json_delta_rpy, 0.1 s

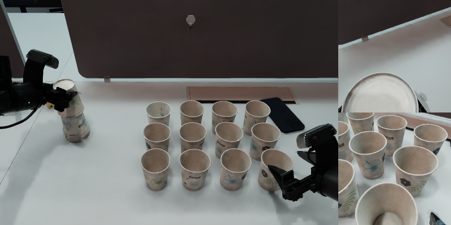R 357 -246 106, 81 42 -41, 46 -89 0, 85. L 548 278 157, 79 -44 -42, -49 -87 0, 56. Camera -34 11 583, 76 0 -65, 0 -100 0

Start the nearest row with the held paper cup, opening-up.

{"right": {"position": {"x": 0.6, "y": 6.5, "z": 16.1}, "rotation": {"roll": 1.1, "pitch": 0.4, "yaw": -0.5}, "grip": 0.99}, "left": {"position": {"x": -0.5, "y": -0.3, "z": 13.3}, "rotation": {"roll": -0.3, "pitch": 0.0, "yaw": 0.3}, "grip": 0.52}}
